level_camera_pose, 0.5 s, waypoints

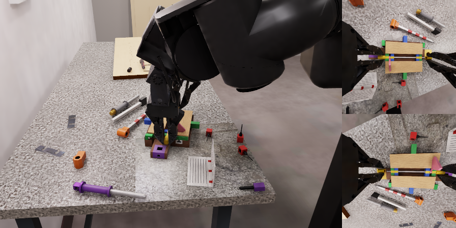R 25 459 900, -25 97 5, -95 -26 15, 17. L -12 457 679, 4 97 26, 99 0 -15, 15. Camera 499, 0 48 88, 100 0 0
R506615475475597505405474515017 L497614420504597526599500485015

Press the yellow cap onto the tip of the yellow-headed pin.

R506614473474596506405473515000 L497614420504597526599500485000
